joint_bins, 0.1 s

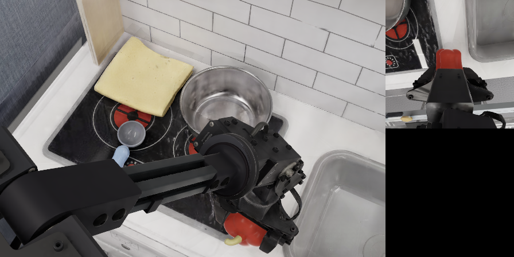R joints -21 8 34 4 51 -17, 246 -92 50, -5 2 -100, -12 -99 -2, 50. Camera 28 -139 616, 46 24 -86, 47 -88 0

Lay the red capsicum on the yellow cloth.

128 127 127 129 130 127 166
